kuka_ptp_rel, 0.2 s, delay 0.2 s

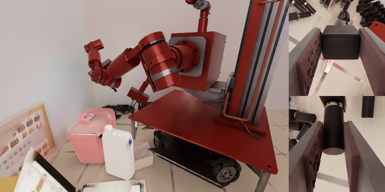R joints -12 106 114 62 51 -31 7, 530 -86 112, 52 8 -85, -73 -49 -49, 15. L joints -152 -99 123 -59 -51 88 -21, 571 80 342, 11 -57 -82, -37 -78 50, 30. Camera -204 735 611, 55 -76 -34, -81 -59 0

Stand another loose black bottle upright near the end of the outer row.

R: PTP_REL {A1 -0.76, A2 -0.78, A3 3.80, A4 -0.47, A5 3.02, A6 -5.89, A7 17.44}
R: GRIP(0.0)
L: GRIP(0.0)
